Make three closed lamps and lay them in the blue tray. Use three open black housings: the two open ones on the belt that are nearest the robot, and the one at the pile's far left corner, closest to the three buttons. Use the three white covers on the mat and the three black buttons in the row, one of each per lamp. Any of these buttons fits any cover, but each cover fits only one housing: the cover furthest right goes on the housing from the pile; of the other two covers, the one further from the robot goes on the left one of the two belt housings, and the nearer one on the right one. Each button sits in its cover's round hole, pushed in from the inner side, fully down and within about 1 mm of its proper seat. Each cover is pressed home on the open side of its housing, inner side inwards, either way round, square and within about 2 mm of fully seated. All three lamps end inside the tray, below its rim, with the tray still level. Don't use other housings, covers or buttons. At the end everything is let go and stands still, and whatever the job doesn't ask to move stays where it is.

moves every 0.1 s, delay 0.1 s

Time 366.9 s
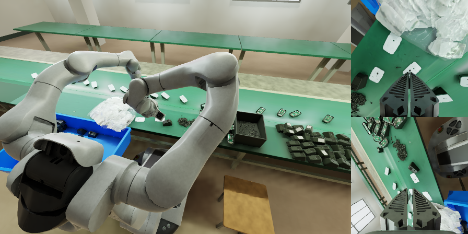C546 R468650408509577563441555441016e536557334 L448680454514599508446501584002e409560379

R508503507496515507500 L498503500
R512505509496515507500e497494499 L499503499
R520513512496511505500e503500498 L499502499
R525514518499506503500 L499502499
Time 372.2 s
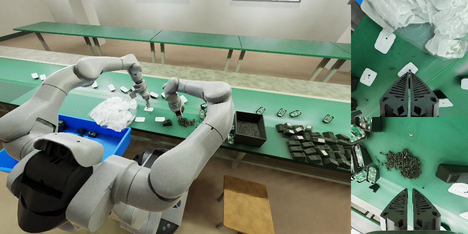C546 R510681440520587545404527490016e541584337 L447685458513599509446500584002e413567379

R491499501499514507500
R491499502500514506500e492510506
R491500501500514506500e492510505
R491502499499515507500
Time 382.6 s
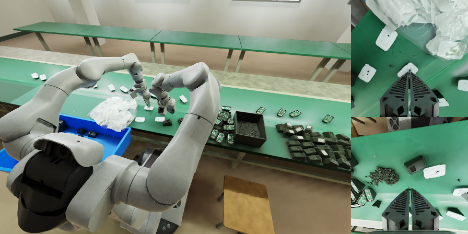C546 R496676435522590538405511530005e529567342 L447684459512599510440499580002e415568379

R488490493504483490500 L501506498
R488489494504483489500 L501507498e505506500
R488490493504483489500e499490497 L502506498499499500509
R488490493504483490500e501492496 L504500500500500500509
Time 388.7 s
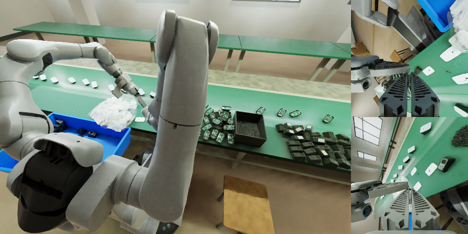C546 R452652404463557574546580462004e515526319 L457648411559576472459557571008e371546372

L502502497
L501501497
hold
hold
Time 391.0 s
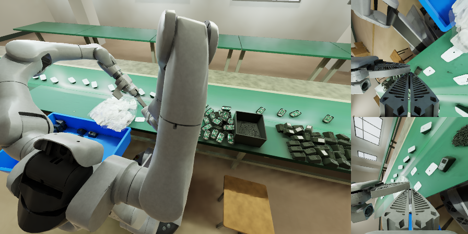C546 R452652403462557573546580462005e515526319 L457649410559576473460557572002e370546372

hold
hold
hold
hold
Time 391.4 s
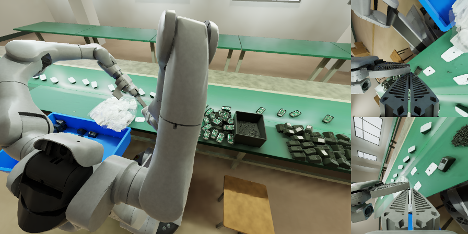C546 R452652403462557573546580462009e515525319 L457649410559576473460557572002e370546372

hold
R502497497
R504494493
R510491490499502501500
R515490488499505502500 L498502502
R522495495498510505500 L498502503
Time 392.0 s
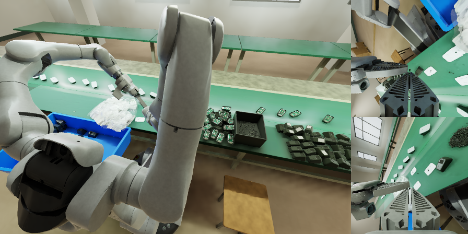C546 R454649401463557574544580461009e517524316 L458648409559575472460558571002e370546372

R526500501497513508500 L498502503
R527505505496515510500 L499501502
R526509505495516512500 L500500502
R526510506495516512500e528516503 L498503503502500502500
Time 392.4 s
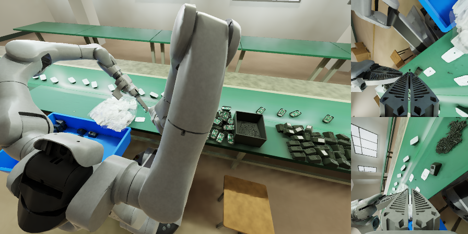C546 R465649403471556578528583451009e523525313 L457649409559576472460557571002e370546372

R526509507495516512500 L495506504503500503500
R527509508495517511500 L490512506505501506500
R526508508496517511500 L487516509507501509500
R525508508496516511500e524518499 L483521512510501512500
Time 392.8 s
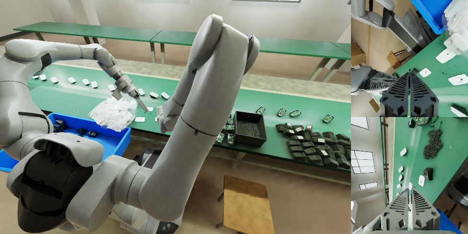C546 R477651407482557580502582443009e533530313 L454653412554581477456551574002e370545371

R525508507496516511500e526519497 L481524513511501513500
R516506504497510507500 L489514506506500508500
R512505505497509507500 L490515506506500507500
R518506506496513509500 L485522510508500510500
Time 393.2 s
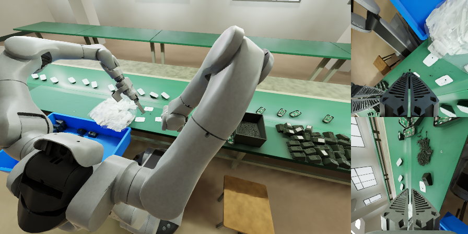C546 R486653410490559580482579441009e540536313 L447661417540591487450534580002e373543371

R513505505498510508500 L490517506506501508500
R511504505498509508500e515514497 L492518506506501508500e504503503
R517506505497512509500e517516496 L488525510508501510500e504505504
R515505505497510507500 L488524504506501508500
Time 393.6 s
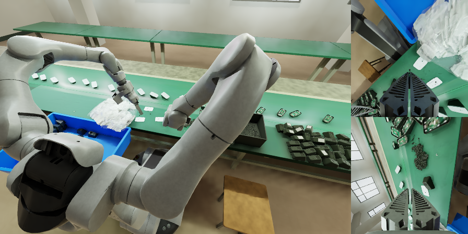C546 R494655413496561579465574442009e545539312 L441669421527596497447517583002e375543371

R517506506497511508500 L489523503506501507500
R522507508496514510500 L489525506507500508500
R524507509496516512500 L492521504505500507500
R523506510497516512500e514518496 L495515502503500505500
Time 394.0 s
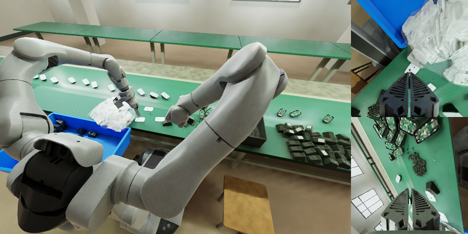C546 R504657416504565576446566447009e549544310 L435678424516599507446503584002e377545373

R523506510497516511500e514518497 L499507500
R526508508496517511500 L502503498
R526508508496516511500 L503501497
R525507509496516511500 L502501498
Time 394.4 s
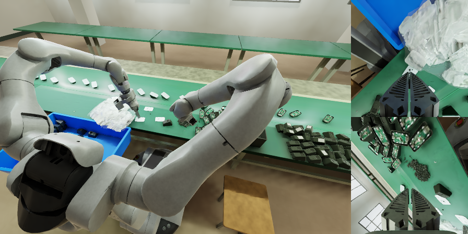C546 R515660420512569571426554460009e553549309 L434681425512599509446499584002e379545374

R525507510496516511500 L502501498
R525507510496516511500 L502501498
R525508509496516511500 L502501498
R524507510496516511500
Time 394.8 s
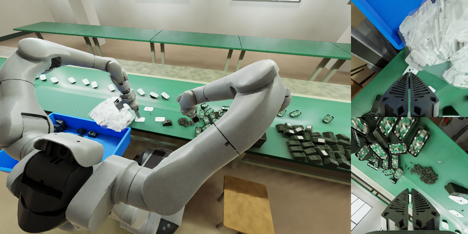C546 R527662424517575564412540476009e555553310 L435681425512599509446499584002e379545374

R525507510496516511500
R524507510497516511500e504515505
R514505506498510507500e504512503
R512506504498508506500
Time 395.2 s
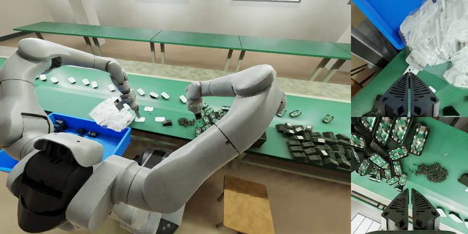C546 R538664428519580556404527494009e556557312 L435681425513599509446499584002e379545374

R512506505497509507500
R512505506498509507500
R506503504499506505500
R503503504498504504540
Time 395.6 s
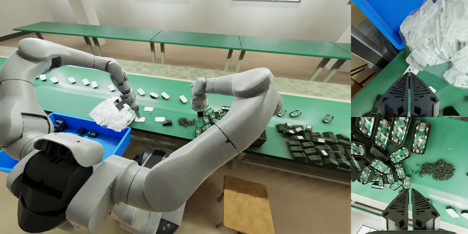C546 R544666430519583552402520505009e556559313 L435681425513599509446499584002e379545374

R502503505498504504540
R502502505498503504531
R500502503499502504511
R500502503499502503506
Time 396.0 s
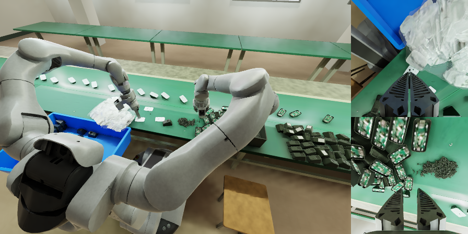C546 R548667431518586548402515511052e556561315 L435681425513599509446499584002e379545374

R499502503499503503500
R499502504499503503500
R499502504499502503500
R497501502
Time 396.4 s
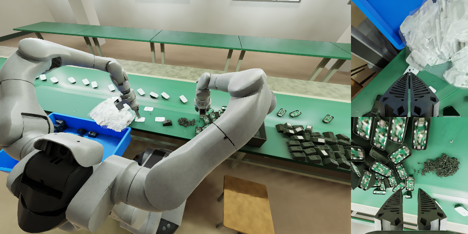C546 R550668432518587547402512515055e555562316 L435681425513599509446499584002e379545374

R495500501
R494500501
R494500501
R494500501
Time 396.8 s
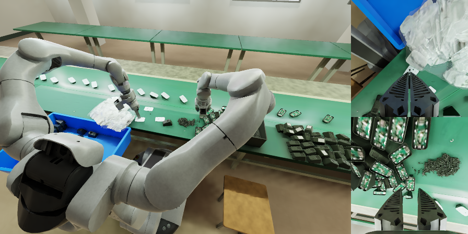C546 R550668432517587546402511515055e555562317 L435681425513599509446499584002e379545374

R496500501
R497500501
hold
hold
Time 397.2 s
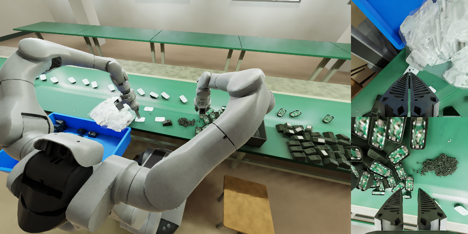C546 R549668432516587546402511515055e555562317 L435681425513599509446499584002e379545374

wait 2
L500501502
L500502503
L500503506
L500503508
L500502506
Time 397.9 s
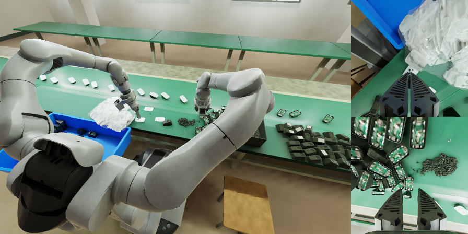C546 R549668432516587546402511515055e555562317 L435682426512599508445500584001e380546374

L500502505
L501502505
L501503506
L501502505
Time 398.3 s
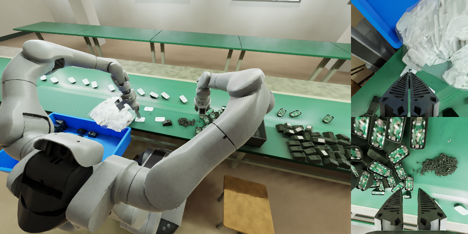C546 R549668432516587546402511515055e555562317 L434684427512599508445500584001e381547375

L501501504
L502501504
L502501503
L502501502
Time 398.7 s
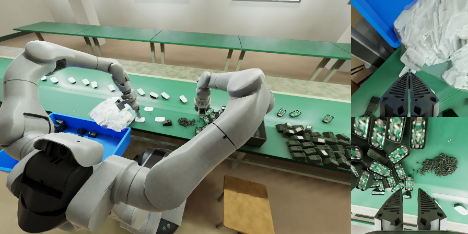C546 R549668432516587546402511515055e555562317 L434684428512599508445500584001e382548376

L502499502
L501499502
L501499502
L501499502
L501499501
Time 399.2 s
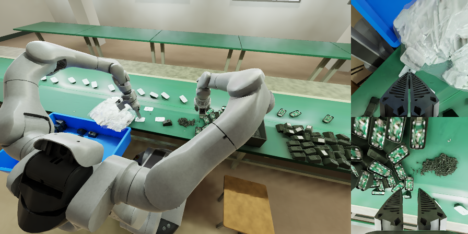C546 R549668432516587546402511515055e555562317 L435685429512599509446500584001e382548376

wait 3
R502506501 L501500501
R504511503499500501500
R508518506499500502500 L501501501
R511523507499500502500
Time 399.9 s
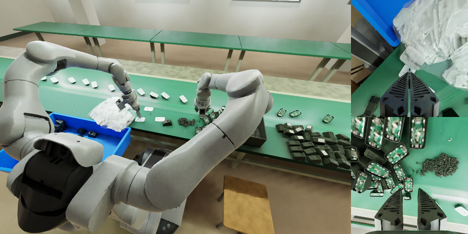C546 R549671433515588545402509515055e555564318 L435685429513599509446500584001e382548376

R508523505 L501501500
R505519503 L501502500
R503515504 L501502500
R503514504
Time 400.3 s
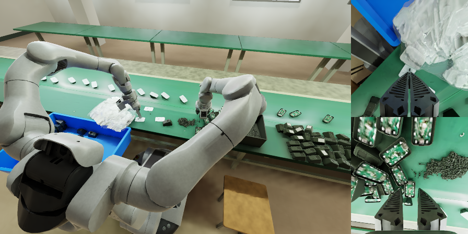C546 R551679435513589544401507515055e554568321 L435685429513599509446500584001e382549376

R503511503 L500501501
R502508503 L500502501
R502503502
R502500502 L500502501
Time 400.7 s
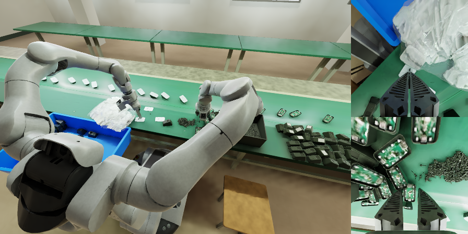C546 R552683436513589544401507515055e554571322 L436686429513599508446500584001e383549376

R502498502500500499493
R502497501500500499493 L500502501
R501498500500500500486 L500502500
R501499500500500500486 L499503500
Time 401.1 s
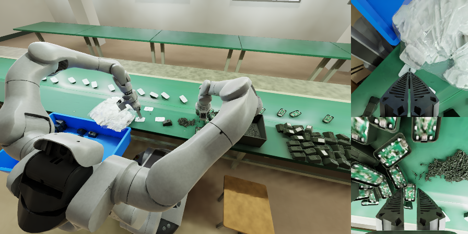C546 R552683436514589544401508515045e554571322 L436686429513599509446500584001e383549376

R501499500500500500487 L498503499
R502499500500500500489 L498503499
R502496501500500500493 L497500499
R501494501500500500493 L497498498
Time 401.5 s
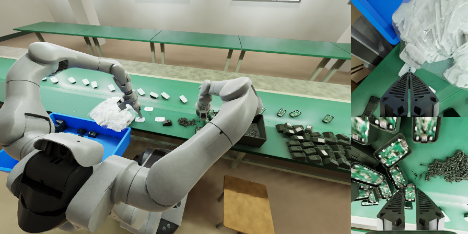C546 R552683436513589544401507515040e554570322 L436686430513599509446500584001e383549376

R500489500500500500493 L497496498
R500485499 L497494498
R499482498e504495493 L498496499
R499484497e504496493 L499498498
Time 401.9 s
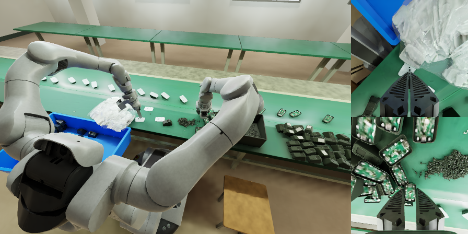C546 R552678436513589544401507515040e554569322 L436685430513599509446499584001e383549376

R501488496 L499499498
R502490497 L499499498
R501492497 L499499498
R500494497 L499499498
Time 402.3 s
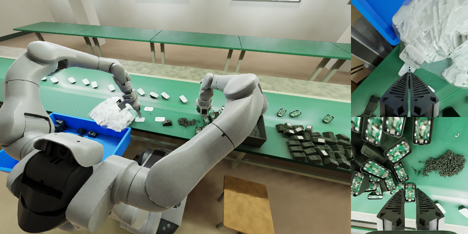C546 R552674435513589544401507515040e555567320 L436685430513599509446499584001e383548376

R500494497
R500495498
R500495498
R500495498
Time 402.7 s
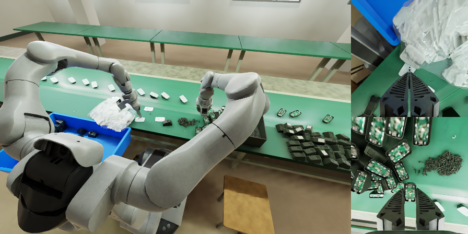C546 R552671434513589544401507515040e555566319 L436684429513599509446499584001e383548376

R500496498
R500498498
hold
hold
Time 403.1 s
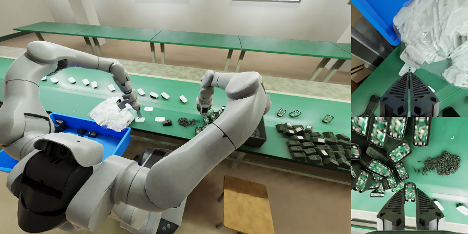C546 R551670434513589544401507515040e555565319 L436684429513599509446499584001e383548376

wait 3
L500499500500504500500
L501499500500507501500
L502498500502513502500
L505496500503517502500
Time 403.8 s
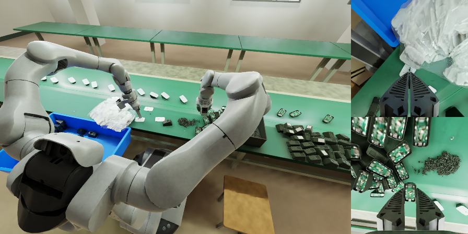C546 R551670434513589544401507515040e555565319 L435684429512599508452499588001e383548376

L508495499502519501500
L509494499502520501500
L508495499502520502500
L507496499503519502500
